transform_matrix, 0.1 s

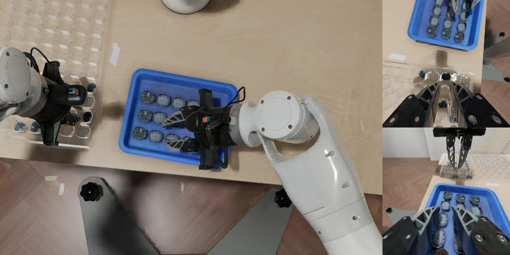R 432 53 41, -4 79 -61, 100 5 0, 33. L 466 231 47, 2 -26 -97, -100 -8 0, 14. Camera 296 19 869, 18 -1 -98, 5 -100 2
right matrix: -0.035 0.999 -0.039 0.432 0.607 0.052 0.793 0.053 0.794 0.003 -0.608 0.041; gripper: 0.033
left matrix: 0.073 -0.997 0.021 0.466 -0.962 -0.076 -0.261 0.231 0.262 -0.002 -0.965 0.047; gripper: 0.014

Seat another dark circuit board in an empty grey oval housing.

right matrix: -0.037 0.999 -0.036 0.433 0.611 0.051 0.790 0.058 0.791 0.007 -0.612 0.038; gripper: 0.032
left matrix: 0.070 -0.997 0.015 0.465 -0.962 -0.071 -0.262 0.229 0.263 0.004 -0.965 0.042; gripper: 0.015
